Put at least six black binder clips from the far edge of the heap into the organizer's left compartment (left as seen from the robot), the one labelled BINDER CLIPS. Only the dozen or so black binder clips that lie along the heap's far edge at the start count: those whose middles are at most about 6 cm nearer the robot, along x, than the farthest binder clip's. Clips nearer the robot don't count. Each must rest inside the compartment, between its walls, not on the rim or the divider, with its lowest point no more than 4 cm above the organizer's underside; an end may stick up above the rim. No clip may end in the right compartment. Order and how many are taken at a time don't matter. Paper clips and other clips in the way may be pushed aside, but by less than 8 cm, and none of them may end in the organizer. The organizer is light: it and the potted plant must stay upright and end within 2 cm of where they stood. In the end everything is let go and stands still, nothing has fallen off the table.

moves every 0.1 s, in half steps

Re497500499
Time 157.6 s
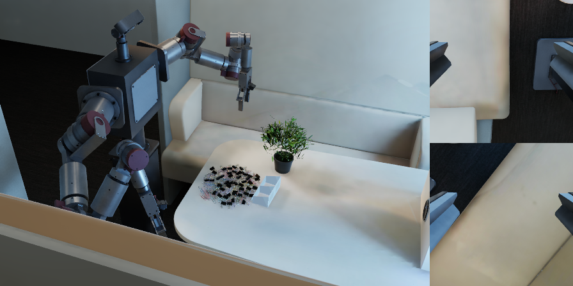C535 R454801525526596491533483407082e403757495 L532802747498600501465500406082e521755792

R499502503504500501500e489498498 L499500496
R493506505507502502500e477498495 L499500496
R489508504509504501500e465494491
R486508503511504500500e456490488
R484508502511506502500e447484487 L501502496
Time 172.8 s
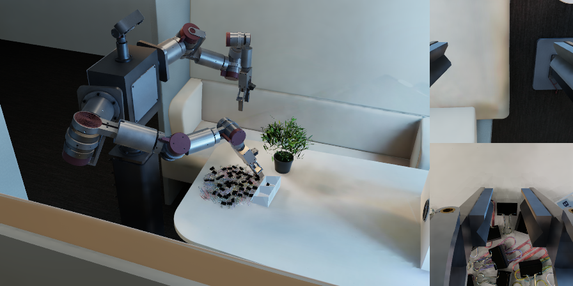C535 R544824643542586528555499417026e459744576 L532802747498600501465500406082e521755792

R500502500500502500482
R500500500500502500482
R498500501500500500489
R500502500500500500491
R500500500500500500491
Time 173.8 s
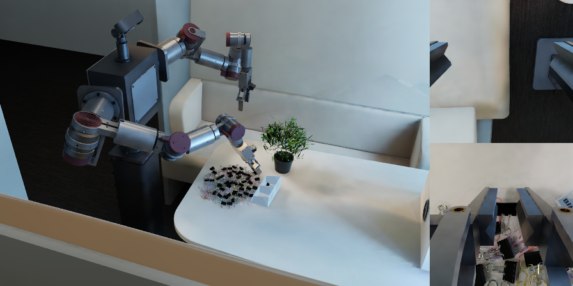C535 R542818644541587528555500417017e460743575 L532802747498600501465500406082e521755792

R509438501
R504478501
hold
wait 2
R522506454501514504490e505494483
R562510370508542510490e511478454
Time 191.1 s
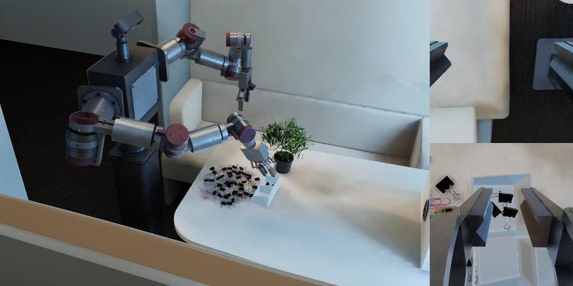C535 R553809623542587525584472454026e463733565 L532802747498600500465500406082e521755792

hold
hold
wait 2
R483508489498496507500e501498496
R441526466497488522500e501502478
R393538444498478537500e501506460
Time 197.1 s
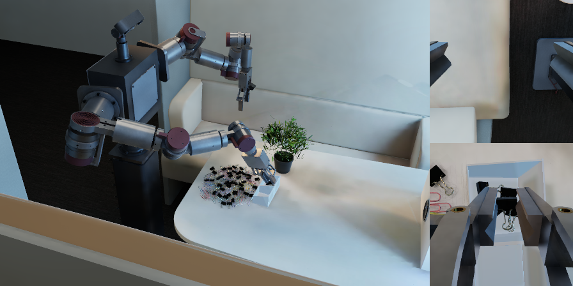C535 R555817622542588524584472454018e462736568 L532802747498600500465500406082e521755792

R499502503500500500510
R500500500500500500507
hold
hold
hold
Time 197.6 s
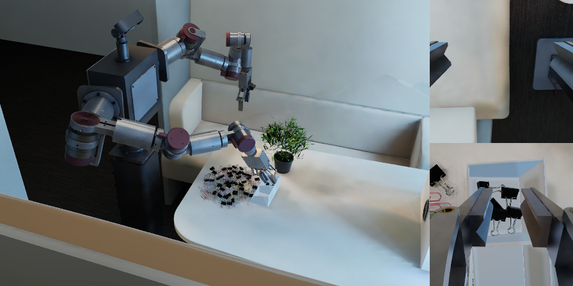C535 R554818622542588524584472454026e462736567 L532802747498600500465500406082e521755792

R498486501
R497472499
R496456495
R496444495
R499464496
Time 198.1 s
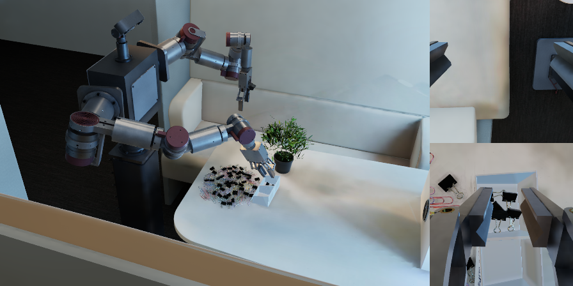C535 R553809623542588525585473454026e463734565 L532802747498600500465500406082e521755792

R501488497
hold
hold
hold
R486508490500500506500e501500497
R452524472500498519500e500504483
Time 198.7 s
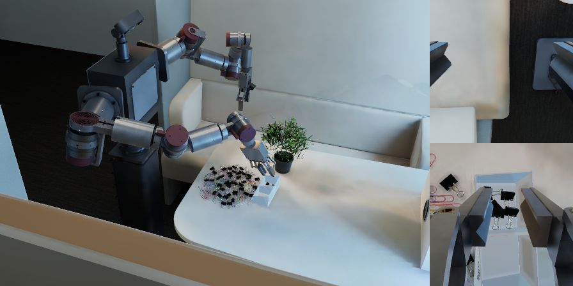C535 R552808622541588525585474454026e463733565 L532802747498600500465500406082e521755792

R413534452499496532500e501508466
R393534443501494538500e497510456
R397524449502494535500e497508456
R430514463502496525500e498506471
R471504485501498510500e498502488
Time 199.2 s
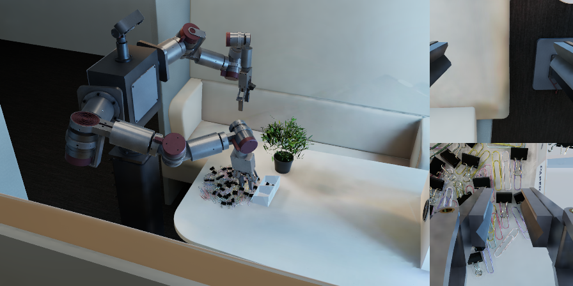C535 R529815611513596526591499459026e463735556 L532802747498600500465500406082e521755792

R494500496
hold
hold
hold
R501512504502496499500
R502524506504494499500
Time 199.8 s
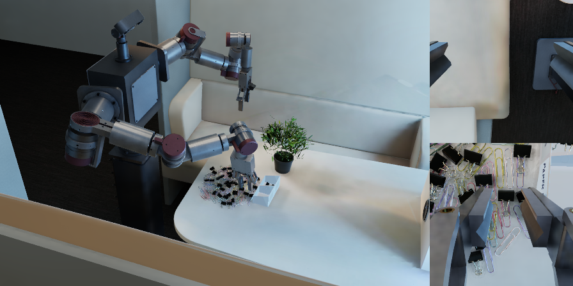C535 R529817611512595527592500461026e463736555 L532802747498600500465500406082e521755792

R500530506504494499500
R499518504
R499516503
R501520502
R501522502
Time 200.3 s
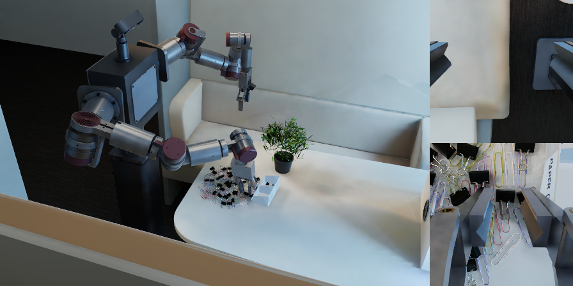C535 R529822611512595529593500462026e462738555 L532802747498600500465500406082e521755792

R499520503
R498512501
R500506500
R504502505
R505502513
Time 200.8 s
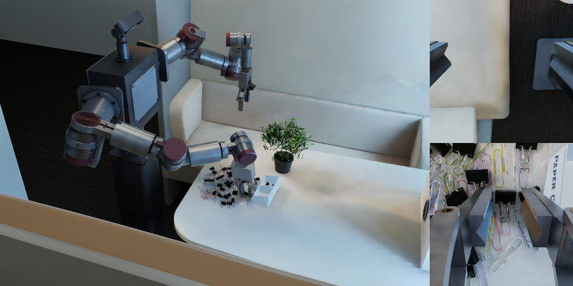C535 R529824611512595529593500462026e462739556 L532802747498600500465500406082e521755792

R504500511
R502500506
R501500502502500499481
R501500502502500499481
R499500498500500500489
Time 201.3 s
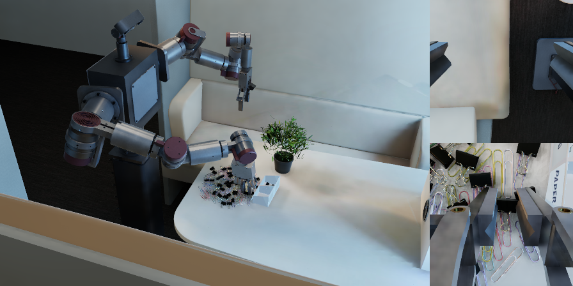C535 R530824614512595530593500463017e462739558 L532802747498600500465500406082e521755792

R500500500500500500491
R500500500500500500491
R500500500500500500491
R499488498
R499476496
R499444498
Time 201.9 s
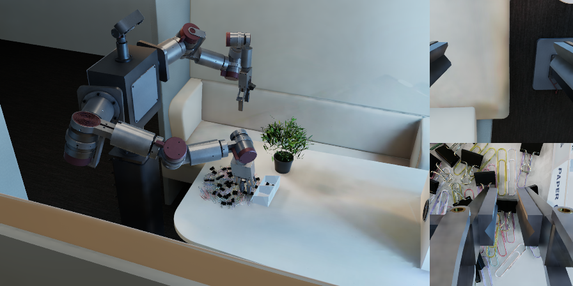C535 R528822613511595530593501463017e462738557 L532802747498600500465500406082e521755792

R503414501
R505440502
R504480501
hold
hold
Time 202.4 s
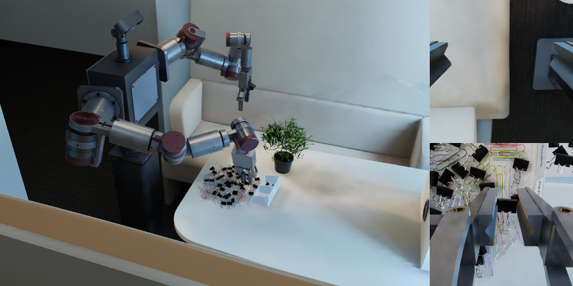C535 R530811614512595530593500463017e463733557 L532802747498600500465500406082e521755792

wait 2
R515500507502504495490e501502502
R551502524508512487490e500506506
R588502539513520476490e498512513
R603496546516526473490e498514518
R595490541517524475490e497514516
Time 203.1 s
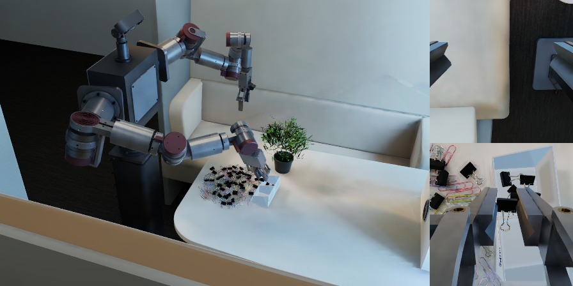C535 R548810620533588535584489447017e463735558 L532802747498600500465500406082e521755792

R561492527511514483490e499510509
R523498511504504492490e499504503
R504500505
R501500502
hold
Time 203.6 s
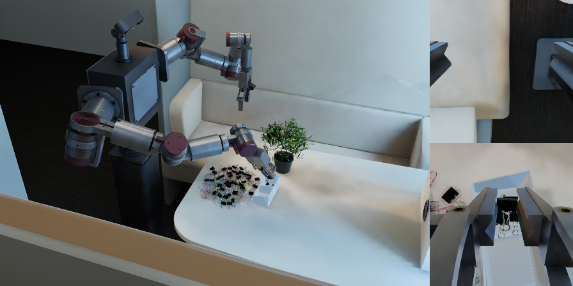C535 R554810622539584536581487444017e463736560 L532802747498600500465500406082e521755792

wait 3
R502510506
R504520511
R502520512
R503520509
R505524507
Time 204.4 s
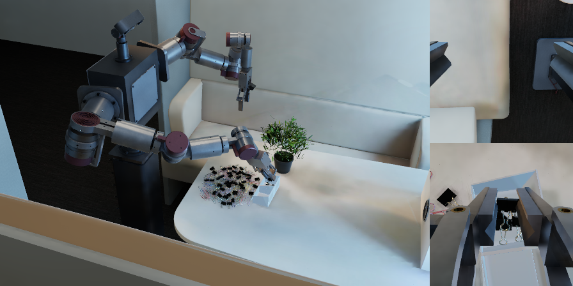C535 R555815624539584536582486444017e463737563 L532802747498600500465500406082e521755792

R505522507
R502510506501502502514
R499502503501502502510
R498500501500500500507
hold
